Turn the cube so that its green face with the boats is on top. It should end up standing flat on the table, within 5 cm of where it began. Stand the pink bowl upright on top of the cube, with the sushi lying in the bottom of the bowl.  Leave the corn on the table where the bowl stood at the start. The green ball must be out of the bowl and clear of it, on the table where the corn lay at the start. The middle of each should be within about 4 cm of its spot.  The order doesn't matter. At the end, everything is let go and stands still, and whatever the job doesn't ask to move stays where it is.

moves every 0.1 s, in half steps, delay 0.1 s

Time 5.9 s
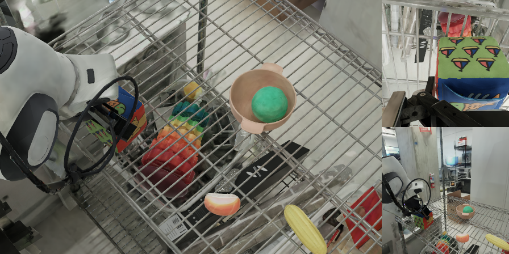C560 R464700371526591532422500562088e411556299

R500500500500498500460
R500498500500500500460
R500498500500500500460
R500498500498500500460
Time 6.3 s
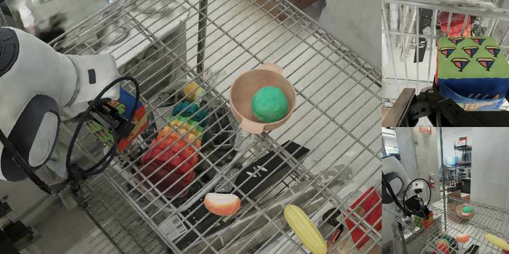C560 R464700371525591532421500562073e412556298

R500492498498500500460
R500484498498502500460
R500466498491512507460
R498448498482522514490
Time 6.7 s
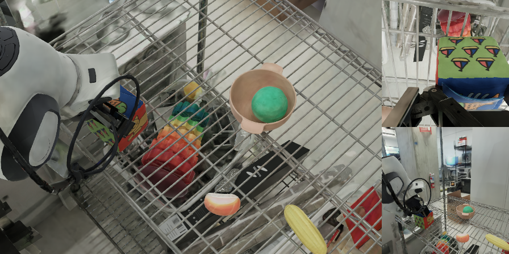C560 R465700371525591532421500562070e412555298

R498436498471534526490
R496426502466542534490
R496438502465552542490
R498454502464558549490
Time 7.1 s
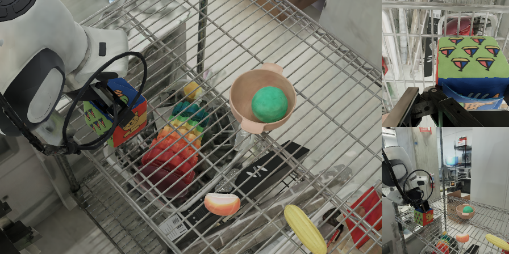C560 R465692372515598514432500574070e411551294

R502476500464564555490
R506492501465568561490
R511506507468570566490
R515516510470572570490
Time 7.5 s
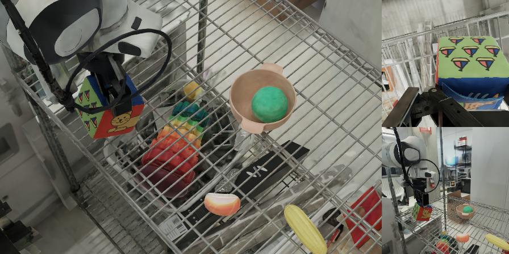C560 R464687370491600498454498589070e416552293

R518522514475572574490
R518522514479572575490
R516522514485572574490
R514518512491570574490
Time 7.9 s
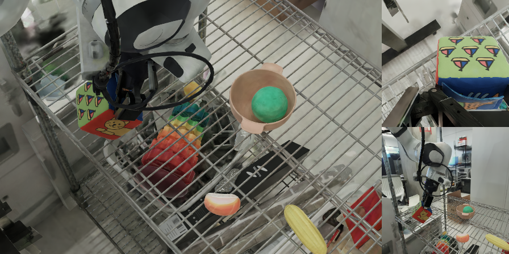C560 R465688370454589498487496599070e429565294

R511520509495566573490
R507520507498562571490
R505526505502558566490
R500532504505554560490
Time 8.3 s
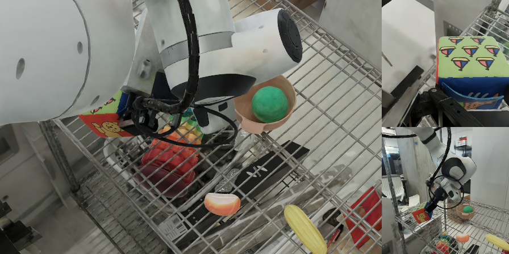C560 R467690370428566519520494598070e442578289

R496538502504546552490
R492540501504540548490
R490538501500524534490
R490536501496512521490
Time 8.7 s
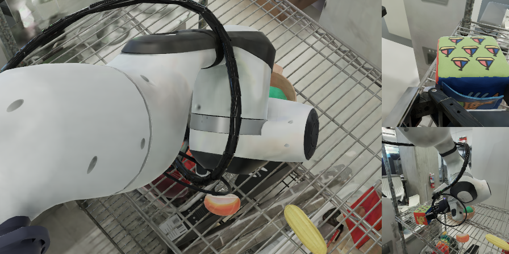C560 R468696370421544543546495589070e450589283

R490528503493504513490
R491518505493500507490
R492510503493500507490
R494508499491500505490
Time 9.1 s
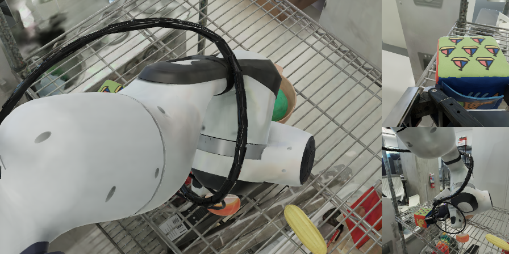C560 R468699371421541545547495588070e452593282

R493508495491500505490
R491508495491500505490
R491508493491500505490
R491508493491500505490
R491508495491500505490
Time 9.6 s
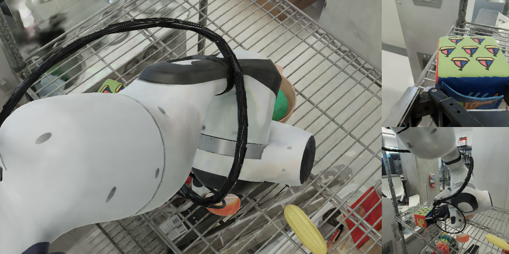C560 R468700371421541545548496588070e452593282

R493506495491498505490
R496504497492498503490
hold
hold
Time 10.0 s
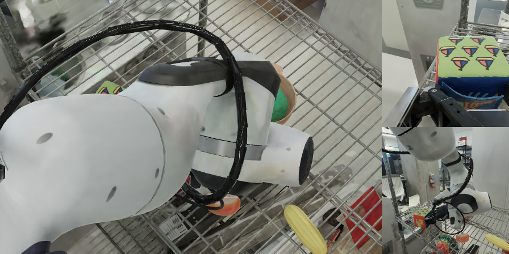C560 R467700371419540544548500588070e452594282

hold
hold
hold
hold
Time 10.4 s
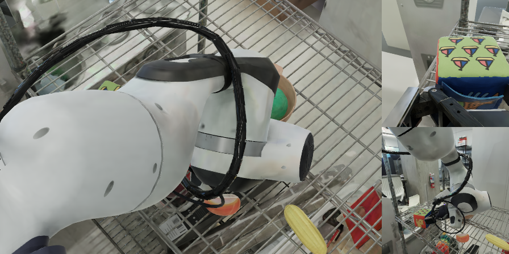C560 R467700371419541543547501588070e451594283

R500500498502500500519
R500500498502500500519
R502500498502500500519
R502500498502500500512
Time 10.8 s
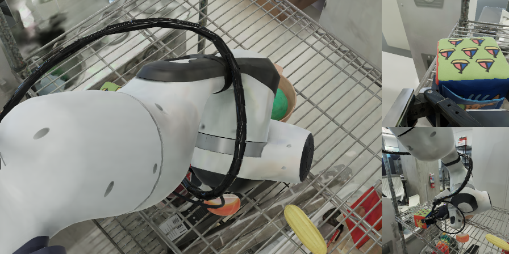C560 R467700371419541543547501588082e451595283

R519490490
R538480479
R567466472
R591458469
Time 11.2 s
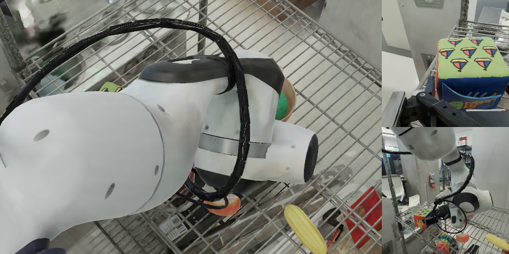C560 R469699370419540543547500588089e452595282

R600460476480506484500
R599466486460514469500
R591468501446520456500
R585464516439522445500
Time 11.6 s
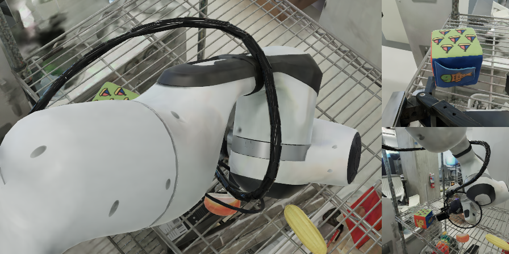C560 R487694366426552543553506585089e451592281

R577458521437526441500
R573458518436530439500
R574460511440536439500
R577464503444538438500
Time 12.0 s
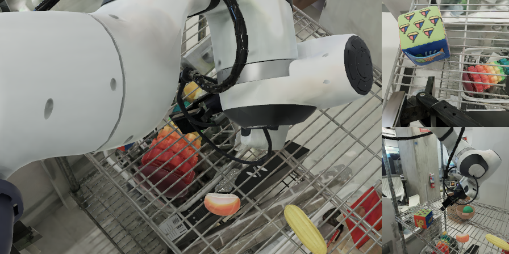C560 R498688371447579532564512576089e445583288

R576468499450540439500
R576468497454540439500
R566474496463536446500
R556478495470532453500
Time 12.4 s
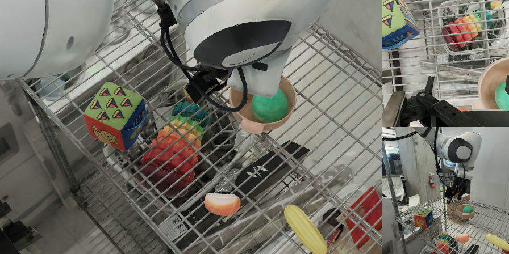C560 R511684374479596516580507559089e435576296

R541494493477524462500
R531506488484520470500
R523518487489516475500
R514524486491512479500
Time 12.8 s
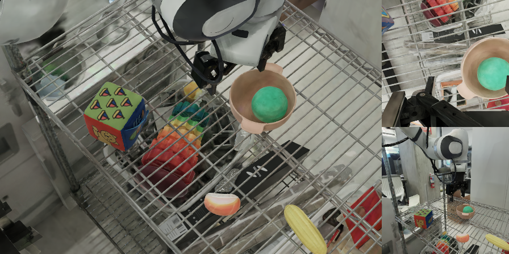C560 R516681376498600506587498549089e429575301

R509522487492508485500
R505514489495504491500
R503508492497502494500
R505504491
